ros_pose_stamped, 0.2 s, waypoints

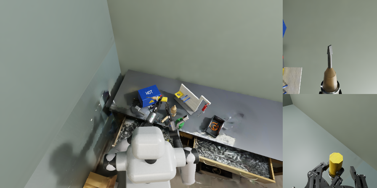R 414 -173 311, 71 24 66, 71 -28 -65, 62. L 450 -134 337, 83 -54 9, -3 12 99, 35. Camera -161 42 1340, 56 -2 -83, -6 -100 -2
right_pose: {position: {x: 0.4137, y: -0.1726, z: 0.3114}, orientation: {x: -0.383, y: 0.147, z: -0.701, w: 0.583}}
right_gripper: {position: 0.0625}
left_pose: {position: {x: 0.4501, y: -0.1344, z: 0.3368}, orientation: {x: 0.578, y: 0.345, z: 0.325, w: 0.663}}
left_gripper: {position: 0.0347}

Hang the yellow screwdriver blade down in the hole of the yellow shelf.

right_pose: {position: {x: 0.4369, y: -0.1664, z: 0.3301}, orientation: {x: -0.391, y: 0.144, z: -0.691, w: 0.591}}
right_gripper: {position: 0.0638}
left_pose: {position: {x: 0.4502, y: -0.1344, z: 0.3368}, orientation: {x: 0.578, y: 0.346, z: 0.325, w: 0.664}}
left_gripper: {position: 0.0000}
